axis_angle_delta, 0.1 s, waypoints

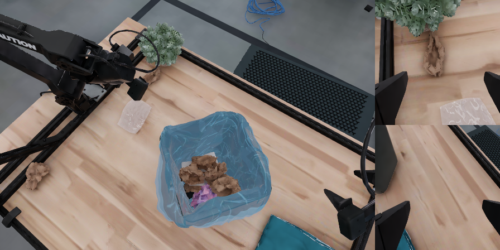R 153 -271 194, 31 60 -74, 89 -45 0, 79. L 155 329 97, 63 -8 -78, -14 -99 -2, 79. Camera -110 -60 710, 33 25 -91, 57 -82 -1

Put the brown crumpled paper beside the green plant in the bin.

right position: 0.1 -0.1 -0.1; rotation: -0.11 0.48 -0.87 0.3; gripper: 7.9
left position: 0.1 0.4 -0.6; rotation: 0.31 0.27 -0.91 0.2; gripper: 8.0
